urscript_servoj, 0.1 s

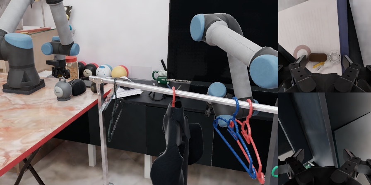R joints -139 -14 127 -255 -117 129, 355 -259 610, 82 12 -55, -56 25 -79, 84. L joints -180 -40 107 -157 -90 195, 578 730 591, 0 1 -100, 27 96 0, 76. Camera -1286 -336 1213, 91 26 -32, 27 -96 0
servoj([-2.4224, -0.2456, 2.2239, -4.4502, -2.0402, 2.2501]) # right
rq_move(2) # right
servoj([-3.1482, -0.7011, 1.8697, -2.7370, -1.5689, 3.4055]) # left
rq_move(26) # left

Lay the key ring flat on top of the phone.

rq_move(1) # right
servoj([-3.1485, -0.6941, 1.8681, -2.7410, -1.5681, 3.4052]) # left
